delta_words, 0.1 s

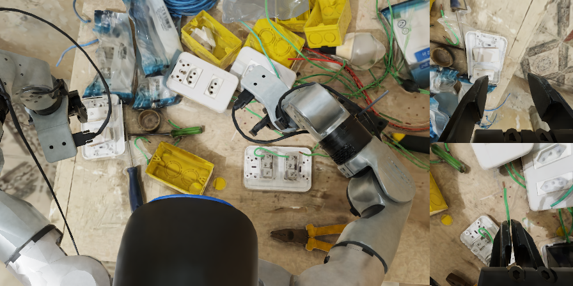R 95 819 297, -23 95 21, 71 2 70, 3. L -255 790 282, 0 100 -1, -96 0 -28, 50. Camera 883, 0 95 30, 100 0 0

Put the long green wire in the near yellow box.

R left 3 up 6 away 5 tipaway 2 close 3 L right 0 tipaway 0 close 1
